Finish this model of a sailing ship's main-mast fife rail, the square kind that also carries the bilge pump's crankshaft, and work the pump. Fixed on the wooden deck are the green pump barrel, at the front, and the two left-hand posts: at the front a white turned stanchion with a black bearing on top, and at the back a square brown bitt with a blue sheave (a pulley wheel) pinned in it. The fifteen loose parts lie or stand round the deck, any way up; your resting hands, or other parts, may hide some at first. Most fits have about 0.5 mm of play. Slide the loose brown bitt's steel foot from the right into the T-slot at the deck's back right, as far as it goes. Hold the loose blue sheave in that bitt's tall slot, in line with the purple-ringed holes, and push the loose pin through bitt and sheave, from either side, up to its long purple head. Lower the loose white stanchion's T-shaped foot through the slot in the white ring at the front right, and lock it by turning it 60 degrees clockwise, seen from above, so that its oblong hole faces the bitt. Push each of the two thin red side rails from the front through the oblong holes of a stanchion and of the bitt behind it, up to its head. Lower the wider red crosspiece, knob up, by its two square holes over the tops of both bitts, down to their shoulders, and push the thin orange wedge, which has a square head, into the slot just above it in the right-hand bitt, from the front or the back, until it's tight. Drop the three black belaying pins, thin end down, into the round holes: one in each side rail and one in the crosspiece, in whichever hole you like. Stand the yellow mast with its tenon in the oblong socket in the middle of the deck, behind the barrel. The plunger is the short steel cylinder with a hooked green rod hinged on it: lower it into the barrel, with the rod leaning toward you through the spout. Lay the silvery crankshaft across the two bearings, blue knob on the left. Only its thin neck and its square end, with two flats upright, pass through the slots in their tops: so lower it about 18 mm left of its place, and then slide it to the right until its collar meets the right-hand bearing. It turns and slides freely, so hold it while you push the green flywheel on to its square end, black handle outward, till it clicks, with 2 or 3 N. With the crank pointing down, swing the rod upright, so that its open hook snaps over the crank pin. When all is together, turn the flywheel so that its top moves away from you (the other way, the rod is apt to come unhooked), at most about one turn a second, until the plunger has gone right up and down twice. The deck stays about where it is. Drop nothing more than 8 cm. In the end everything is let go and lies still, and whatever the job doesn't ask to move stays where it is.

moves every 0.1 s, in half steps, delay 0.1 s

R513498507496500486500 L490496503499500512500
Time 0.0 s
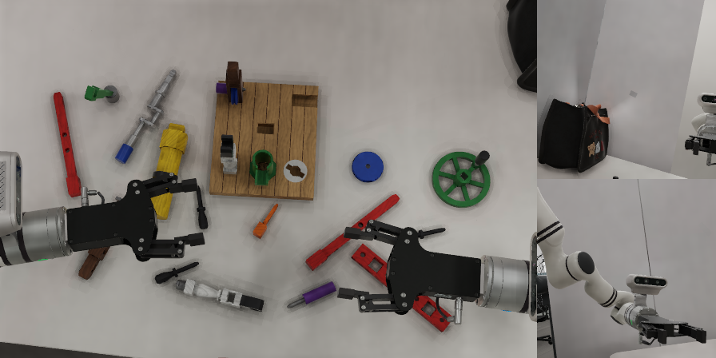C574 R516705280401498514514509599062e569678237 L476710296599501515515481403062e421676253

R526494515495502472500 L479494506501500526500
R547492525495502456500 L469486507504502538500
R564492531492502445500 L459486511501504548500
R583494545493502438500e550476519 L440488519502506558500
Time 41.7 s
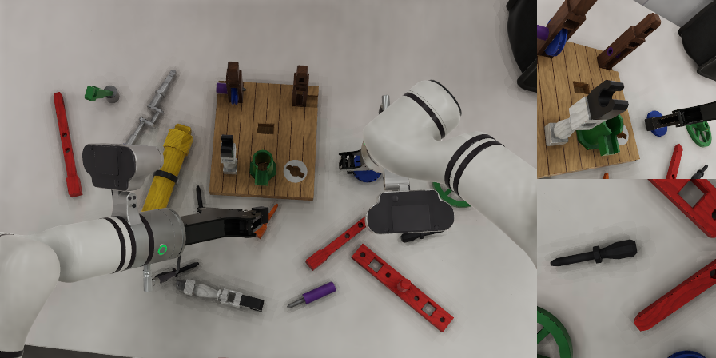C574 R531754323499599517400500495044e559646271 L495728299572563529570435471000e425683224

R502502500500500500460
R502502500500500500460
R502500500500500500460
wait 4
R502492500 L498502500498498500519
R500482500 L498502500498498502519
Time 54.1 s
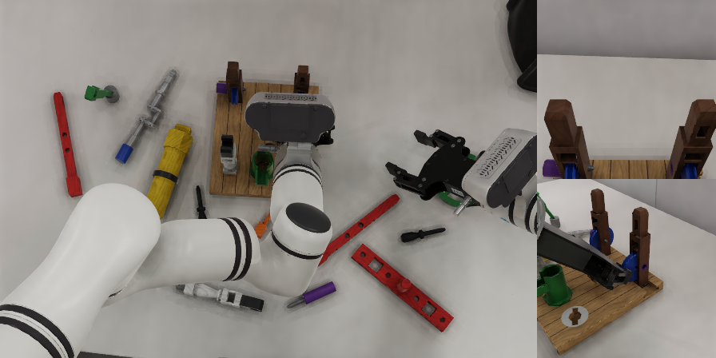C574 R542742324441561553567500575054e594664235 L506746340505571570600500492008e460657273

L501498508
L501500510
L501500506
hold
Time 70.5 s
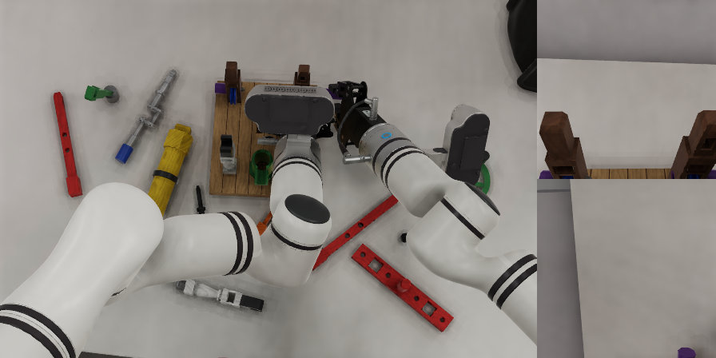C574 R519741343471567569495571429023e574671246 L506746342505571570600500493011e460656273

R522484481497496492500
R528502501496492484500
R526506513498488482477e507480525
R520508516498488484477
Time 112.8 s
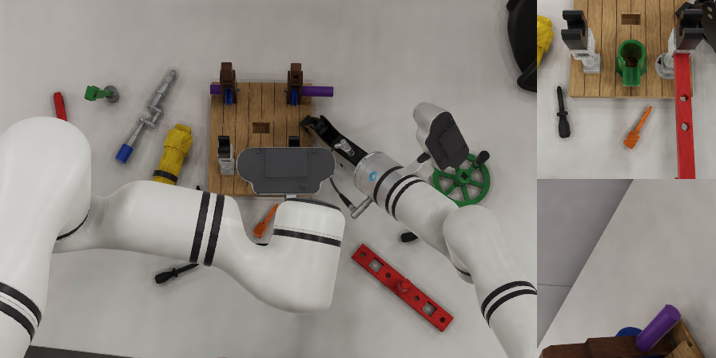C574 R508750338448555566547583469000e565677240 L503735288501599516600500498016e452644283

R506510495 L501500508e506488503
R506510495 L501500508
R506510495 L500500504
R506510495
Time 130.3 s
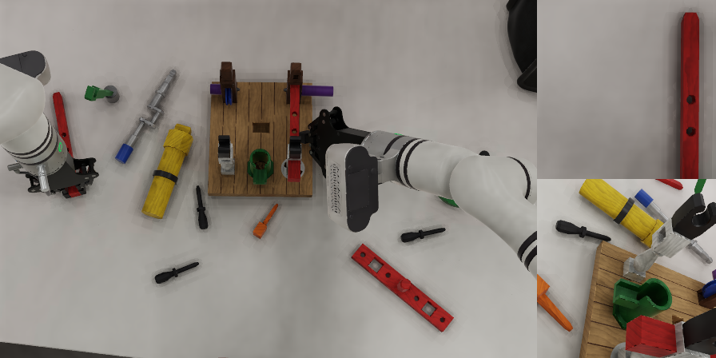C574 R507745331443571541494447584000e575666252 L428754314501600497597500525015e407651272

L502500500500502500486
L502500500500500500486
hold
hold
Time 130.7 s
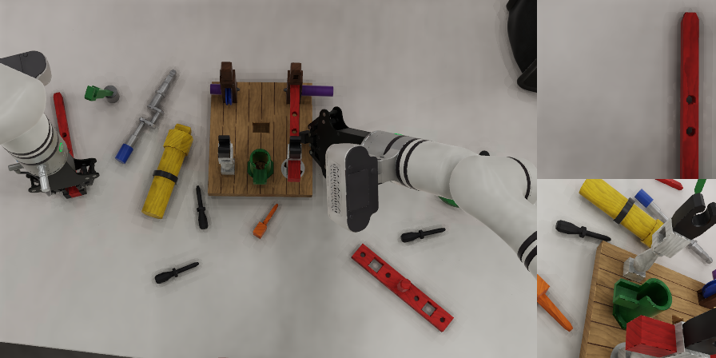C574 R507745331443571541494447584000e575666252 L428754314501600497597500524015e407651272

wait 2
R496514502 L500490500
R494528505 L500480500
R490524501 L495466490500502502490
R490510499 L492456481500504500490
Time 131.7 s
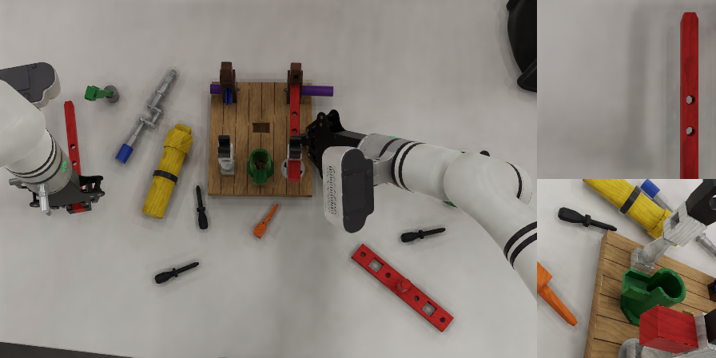C574 R506750332444572541493447584000e570668253 L434743304501600498599499516015e400647269

R496506500 L589470434500514500490e523526504
R496506500 L594472437502514500490e543536511
R496506500 L604478440500514500490
R498508498 L607480444500512500490
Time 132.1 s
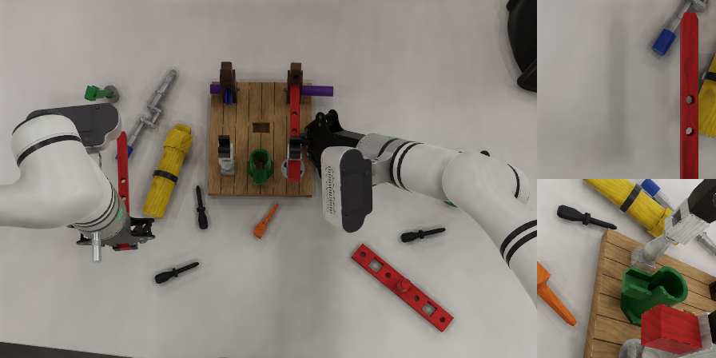C574 R506750332443571541494446584000e569668253 L452737290500600499600500507016e405651271

R500508496 L610480454502512500490
R499508494 L608482454500512500490
R501508494 L589488466500510500490e586528511
R501508494e503494506 L568494474500508500490e570526500
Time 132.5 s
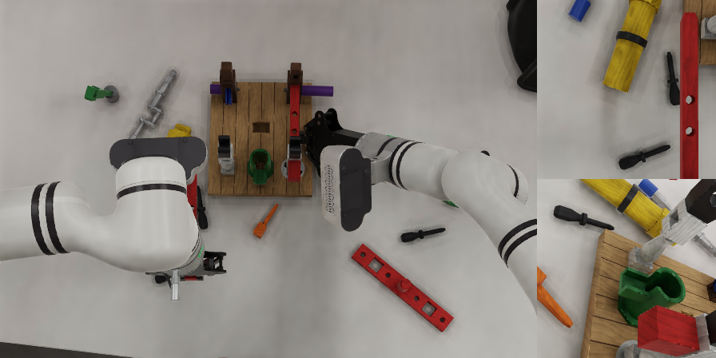C574 R506750333443571542494446584000e569668253 L474734281500600499600500500016e421654277

R501508494e503494506 L535512492
R503508494 L517526508
R503508494 L501520510
R503508494 L502506502
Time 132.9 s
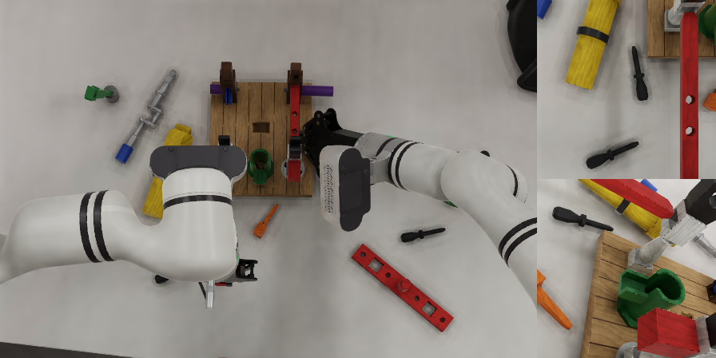C574 R505750333443571542495446584000e569667253 L481736280500600500600500498016e429658277

R503508494
R503508494
R503508494
R503508494
R503508494
R503508494
R503508494
R503508494
R503508494
R503508494
R503508494
R503508494
R503508494
R503508494 L500500504500500500507
R503508494 L501500508
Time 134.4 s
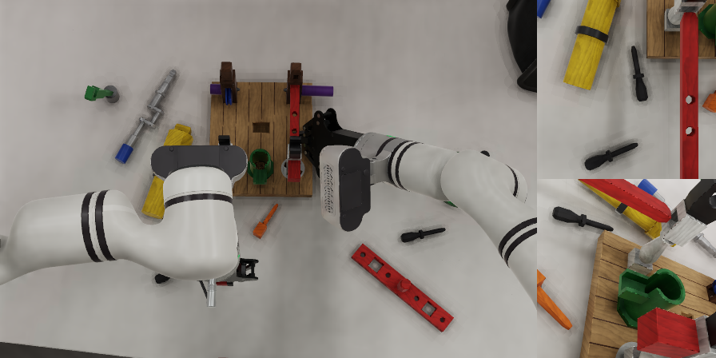C574 R505750333443571542495446584000e569667253 L481737281500600499600500498016e429658276

R503508494 L501500510
R503508494 L501500510
R503508494 L499500512
R503508494 L500498514
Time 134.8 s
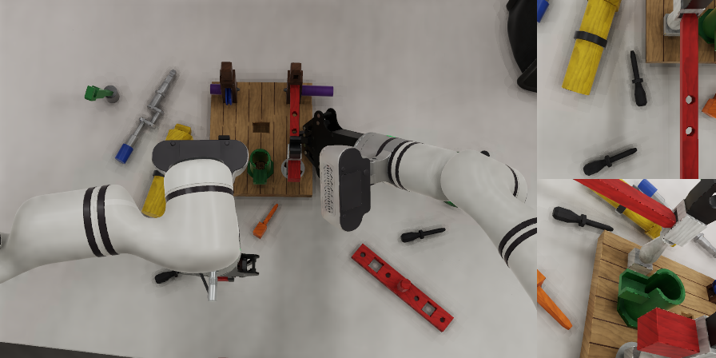C574 R505750333443571542495446584000e569667253 L481737282500600499600500498016e430658277

R503508494 L499498510
R503508494 L500498504
R503508494
R503508494
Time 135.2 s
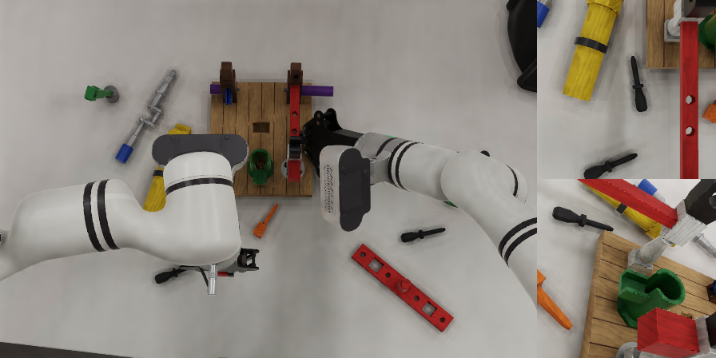C574 R505750333443571542495446584000e569667253 L481737283500600499600500498016e430657277

R503508494
R503508494
R503508494
R503508494
R503508494
R503508494
R503508494
R503508494
R503508494
R503508494 L498502500502500500500
R503508494
R503508494 L500502514
R503508494 L501500528
R503508494 L502500538
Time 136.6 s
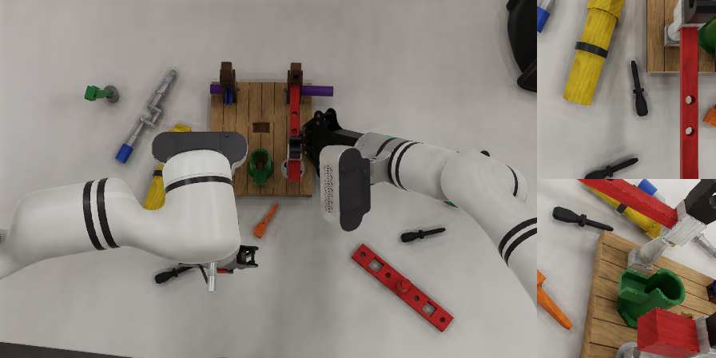C574 R505750333443571542495446584000e569667253 L481737285500600500600500498016e430657277

R503508494 L502500536
R503508494 L502500536
R503508494 L502500536
R503508494 L502500536
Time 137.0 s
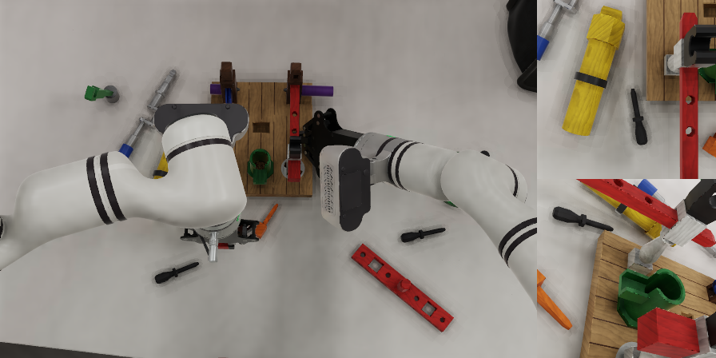C574 R505750333443571542495446584000e569667253 L481737293500600500600500498016e431655279

R503508494 L502498534
R503508494 L502498532
R503508494 L501500530e508500501
R503508494 L500500522e506504499
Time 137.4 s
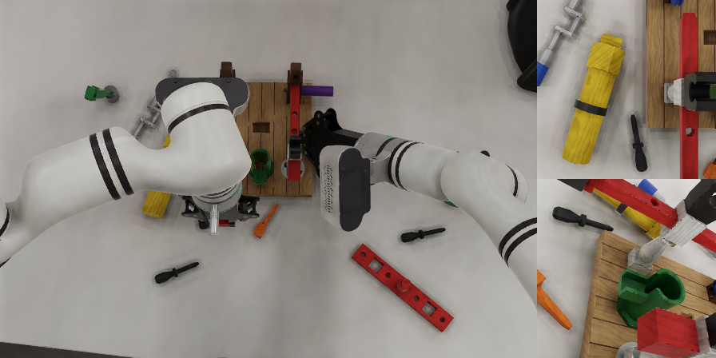C574 R505750333443571542495446584000e569667253 L481737300500600500600500498016e433653280

R503508494 L500502516
R503508494 L499502512
R503508494 L501500512
R503508494 L501500512
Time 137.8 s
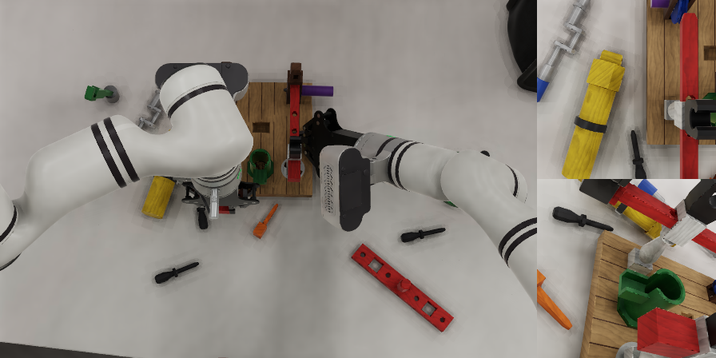C574 R505750333443571542495446584000e569667253 L481737304500600500600500498016e435652281

R503508494 L501500510
R503508494 L501500508
R503508494 L501500510
R503508494 L501500508
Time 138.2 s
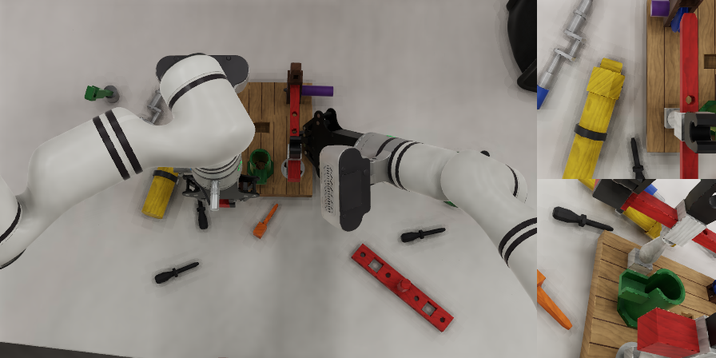C574 R505750333443571542495446584000e569667253 L481737306500600500600500498016e436652281

R503508494
R503508494
R503508494
R503508494
R503508494
R503508494
R503508494
R503508494
R503508494
R503508494
R503508494
R503508494
R503508494
R503508494 L500500500502500498500
R503508494 L500500504
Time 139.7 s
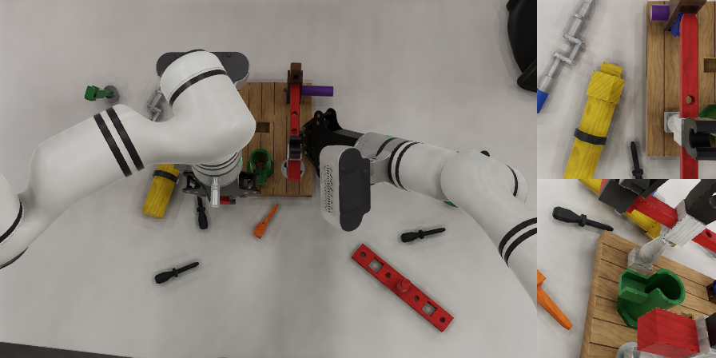C574 R505750333443571542495446584000e569667253 L481737307500600500600500498016e436651281

R503508494 L499502508
R503508494 L499500510
R503508494 L499500510
R503508494 L501500510
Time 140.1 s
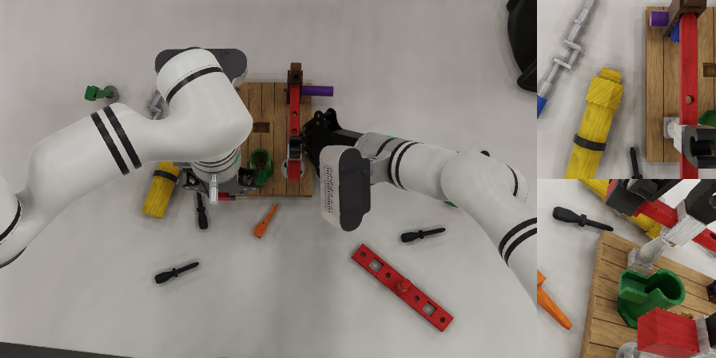C574 R505750333443571542495446584000e569667253 L481737308501600501600499498016e436651281

R503508494 L501500510
R503508494 L501500506
R503508494
R503508494
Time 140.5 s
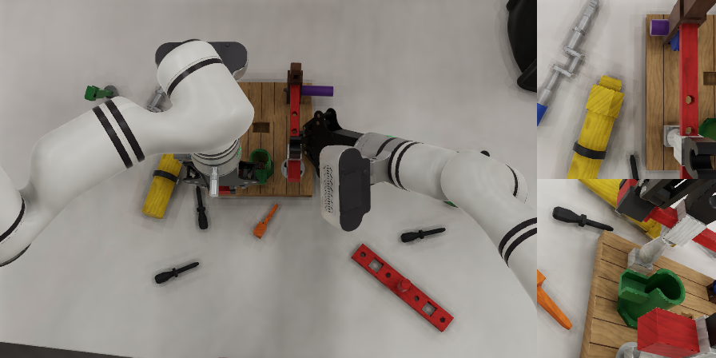C574 R505750333443571542495446584000e569667253 L481737310501600501600499498016e437651282

R503508494
R503508494
R503508494
R503508494
R503508494
R503508494
R503508494
R503508494
R503508494
R503508494
R503508494
R503508494 L500500500
R503508494 L499500510
R503508494 L500500516
R503508494 L500498520
R503508494 L500498514
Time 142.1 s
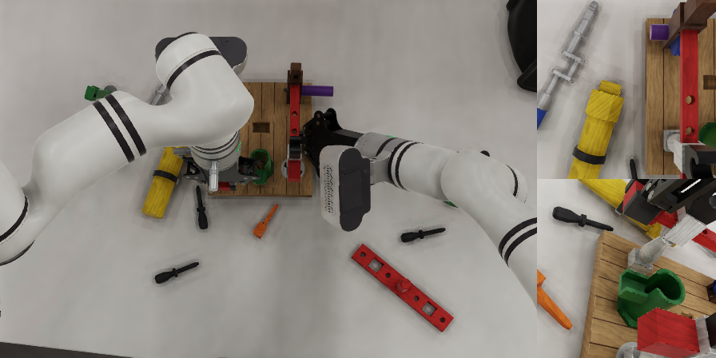C574 R505750333443571542495446584000e569667253 L481737312501600500600499498016e438650282

R503508494 L501500512
R503508494 L500500514
R503508494 L500500514
R503508494 L500498514
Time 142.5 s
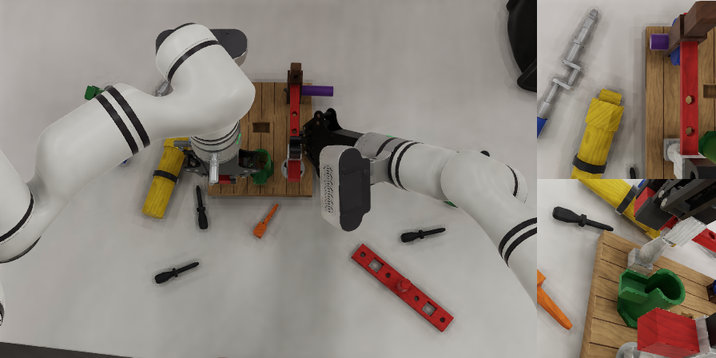C574 R505750333443571542495446584000e569667253 L481737314501600500600499498016e439649282

R503508494 L499498512
R503508494 L501500508
R503508494 L501500508
R503508494 L501498508
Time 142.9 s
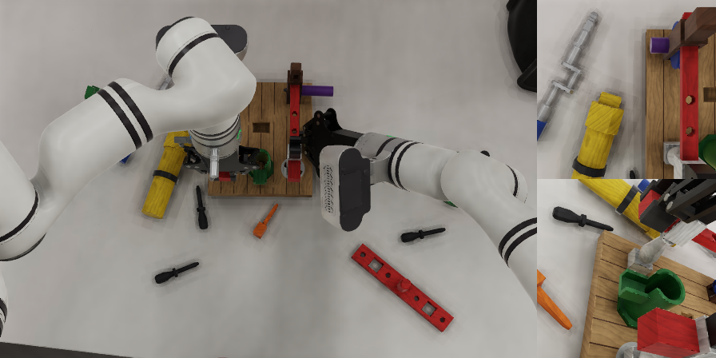C574 R505750333443571542495446584000e569667253 L481737315501600500600499498016e440649283

R503508494 L499498508
R503508494 L499498508
R503508494 L501498508
R503508494 L501500508
R503508494 L499500508
R503508494 L501498508
R503508494 L501498508
R503508494 L501500508
R503508494 L501500508
R503508494 L501498508
R503508494 L501500506
R503508494 L500500504
R503508494 L500500504502500500514
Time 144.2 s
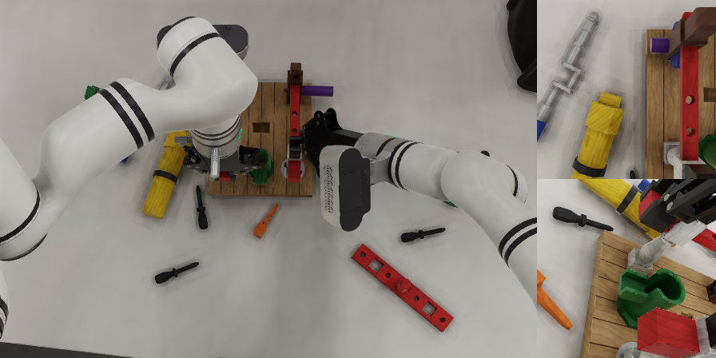C574 R505750333443571542494446584000e569667253 L481737315501600500600499498016e440649283

R503508494 L500500504500500500509
R503508494 L498500498498500500505
R503508494 L499500494
R503508494 L501500492
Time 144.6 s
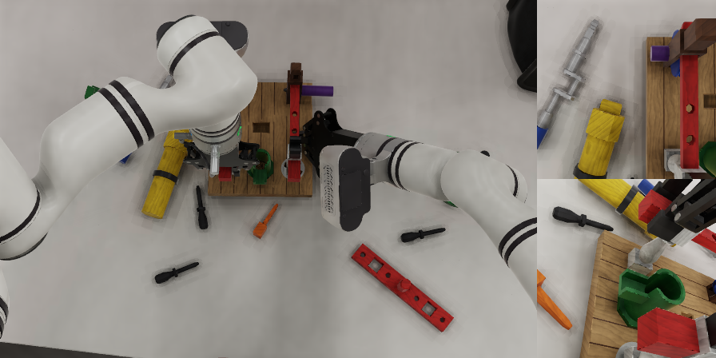C574 R505750333443571542494446584000e569667253 L482737316501600501600499498025e440648283

R503508494 L497502494
R503508494 L498502496
R503508494
R503508494
R503508494
R503508494
R503508494
R503508494
R503508494
R503508494
R503508494
R503508494
R503508494
R503508494
R505490493 L500484500
R509474493 L500470500
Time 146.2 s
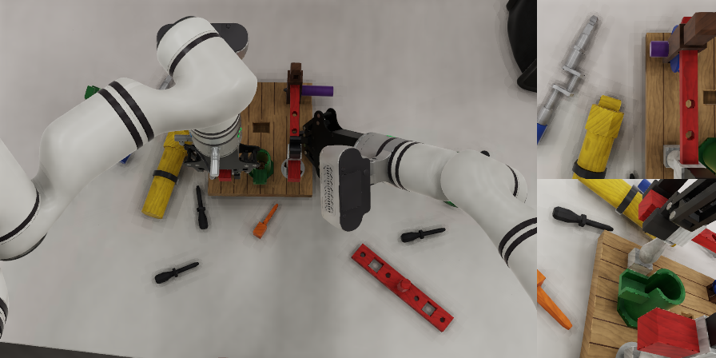C574 R505750332443571541494446584000e570667253 L481736315501600500600499498025e440648283

R516464502499508508500 L502454504
R523470506496516515500 L502446502
R527476509489528525500 L515464492503514494500
R528476513486534534500 L526486483503526488500
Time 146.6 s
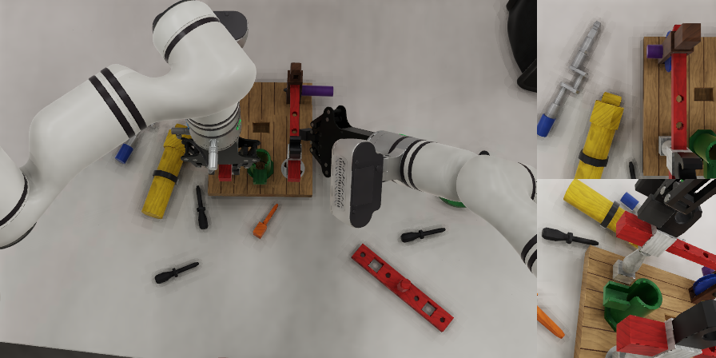C574 R508744332441568544505449586000e576667251 L482728314502600500600498496025e438646284

R527482509482536536500 L541504467504538481505
R525484507480534538500 L552510462508546477505
R521482508480532540500 L557514455509550475500
R521482506480532540500 L557514453512550477500
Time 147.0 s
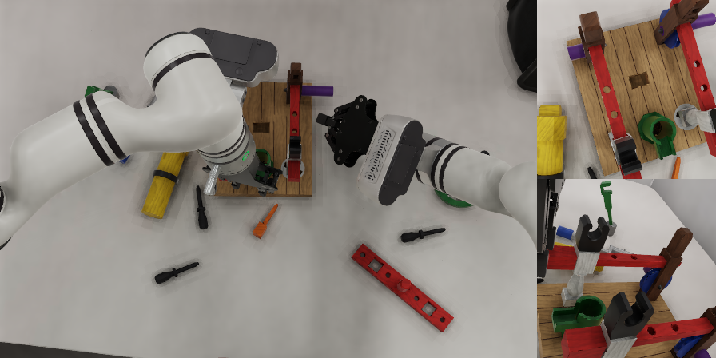C574 R514739336436557552538465586000e577670245 L492729307516599502593486465029e432650282

R519480506480530540500 L559514453513550476500e478548468
R521482508480528540500 L563512453515552474500e480550464
R517486506484522534500 L563514451519550474500
R510488503487516526500 L563514451521548474500
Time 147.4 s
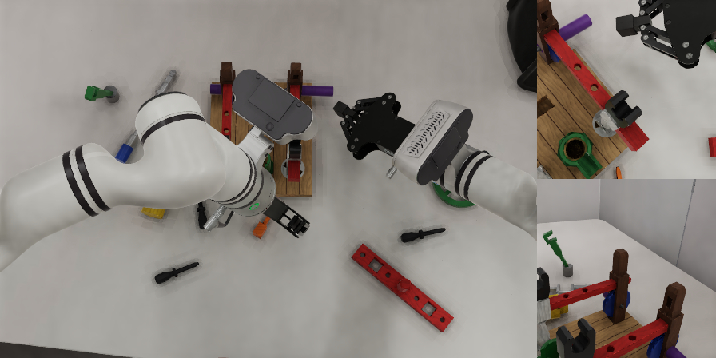C574 R519735338433547558562491578000e577672242 L504731297534594503568478430030e428658276

R502492502494508515500 L557512455522544477500
L554510462522540477500
L549506466520534480500
L539506472518526484500
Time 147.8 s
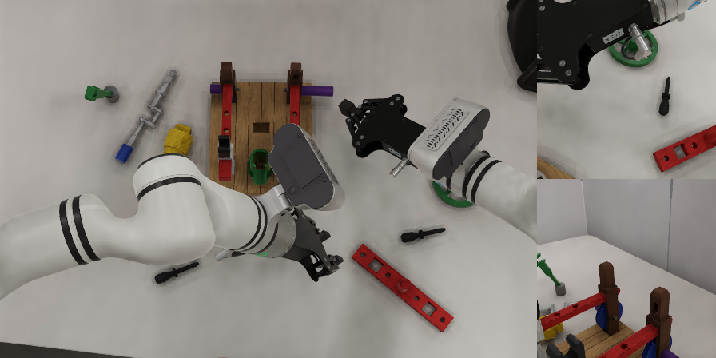C574 R520734338432543560566499575000e576673241 L515734288549587503538482409030e424664270

L545506469522530483500
L550506462526534481500
L543504469522528481500e497524472
L532502478517520486500e498518478
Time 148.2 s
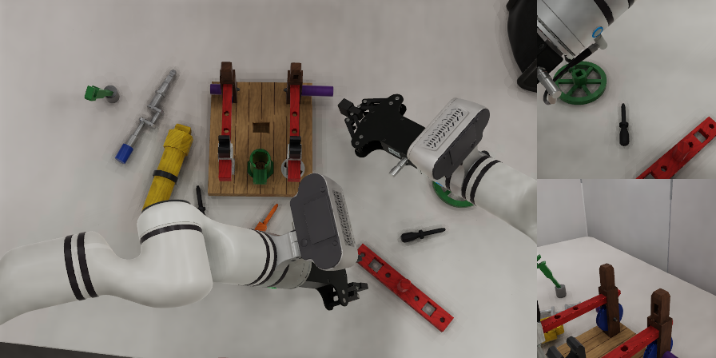C574 R520734338432543560566500575000e576673241 L524736281560580504513495401030e423668266

L517502490507508493500
L508498497
L502498504
L500498504
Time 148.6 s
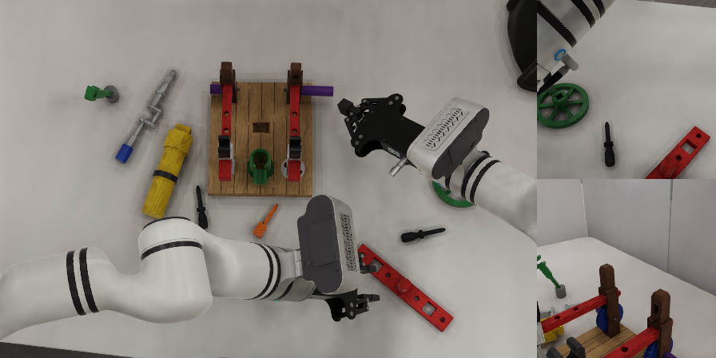C574 R519734338432543560566500575000e576673241 L527736279564577504507500400030e423670263

L500498502
L500498502
hold
L523512504
L545524505
L554526500
L548524497
L538522496
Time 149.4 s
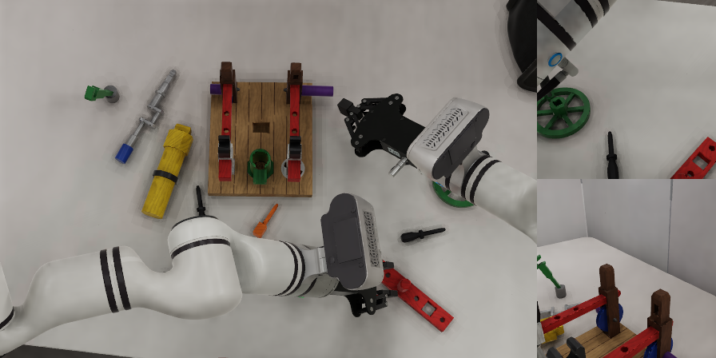C574 R519734338432543560566500575000e576673241 L535741280564577505508500400030e430671264

L524510495
L516510496e514490515
L510518499e512488517
L508516503
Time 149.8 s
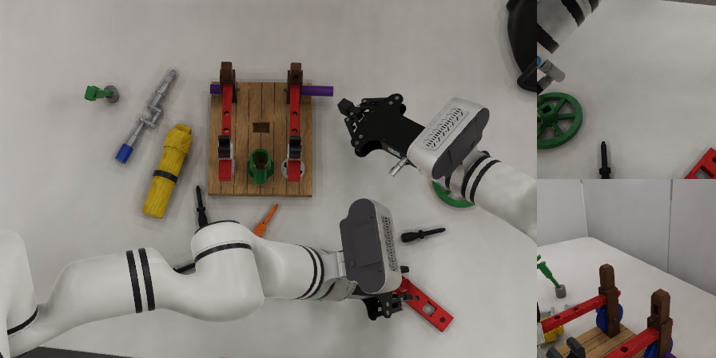C574 R519734338432543560566500575000e576673241 L539745280564577504508500400030e435671265

L508512501
L510510497
L506506497
L506506497e508488515
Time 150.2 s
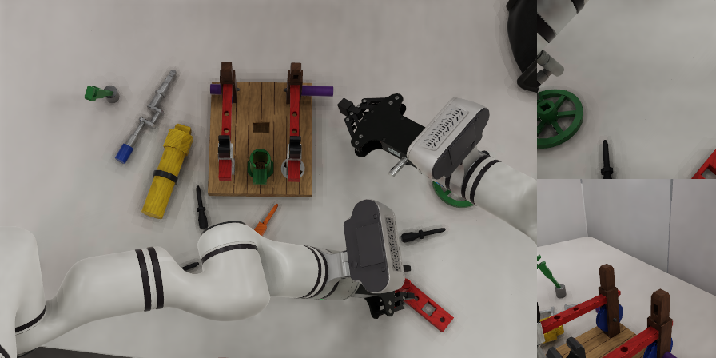C574 R519734338432543560566500575000e576673241 L540747280564577505508500400030e437670265

L506510497e510486517
L504510504
L502508502
L502504498
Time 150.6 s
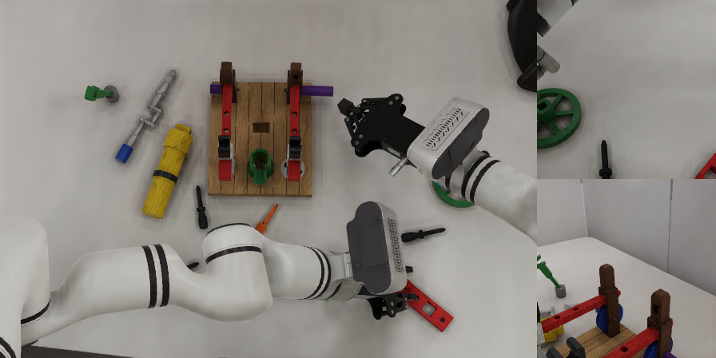C574 R519734338432543560566500575000e576673241 L541749280564577505508500400030e438669267

hold
L502500500500500500471
L502500500500500500471
L500500500500500500483
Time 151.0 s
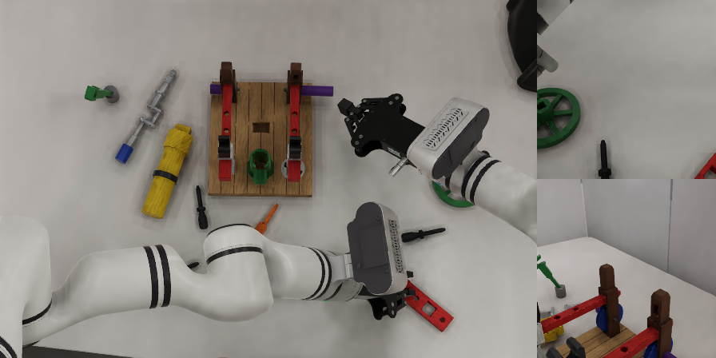C574 R519734338432543560566500575000e576673241 L541749280564576505507500400015e438669267

L500500500500500500488
L500500500500500500488
L500500500500500500488
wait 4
L500490500
L500478500
L497458506502498502490
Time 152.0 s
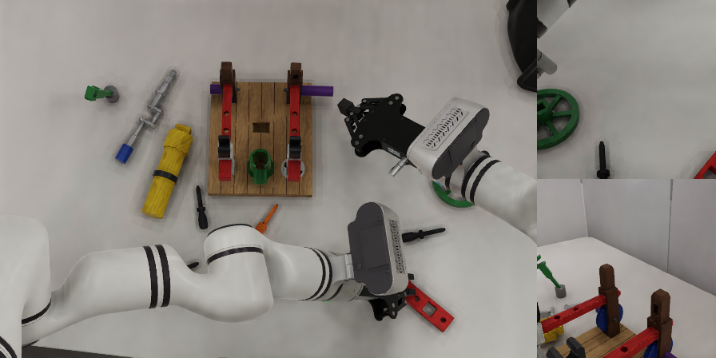C574 R519734338432543560566500575000e576673241 L542748280564576504507499400013e438669268

L491444513500494502490
L478426535500488502490
L462414553500482504490
L451412570502480504490
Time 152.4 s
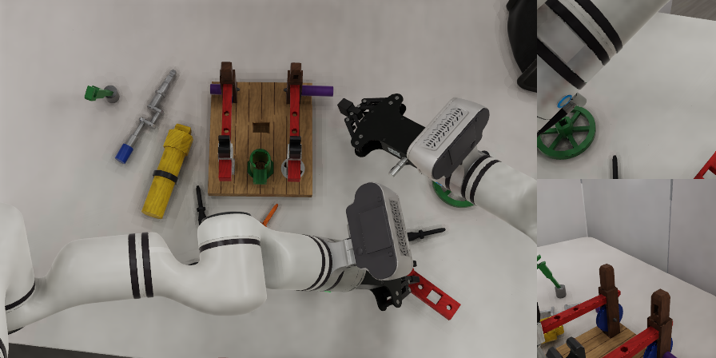C574 R519734338432543560566500575000e576673241 L539734284564577508515498401013e434665271

L444418577503480506490
L437430585503478506490
L436436592502478504490
L430448596500478502490
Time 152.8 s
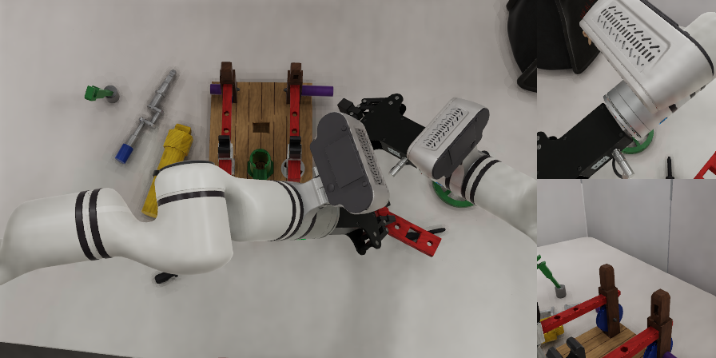C574 R519734338432543560566500575000e576673241 L529717300560578518530499405013e427658276

L430452596500478502490
L426460599500476502490e468480503
L429460600502476502490e474486499
L426476597500474500490
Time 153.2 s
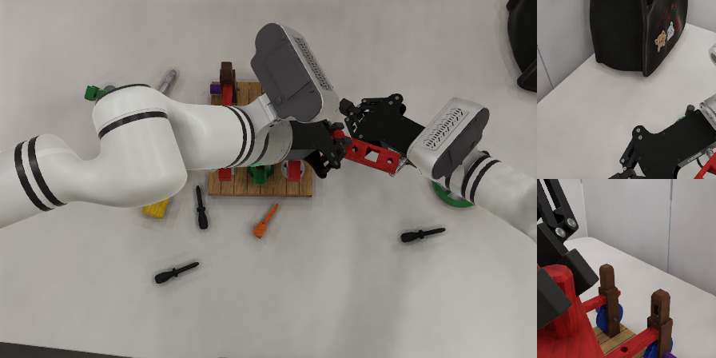C574 R519734338432543560566500575000e576673241 L515707320556578528545500411013e420651278

L426482599500476500490
L430506594502474498490
L437522589502472498490
L451544566500476498490
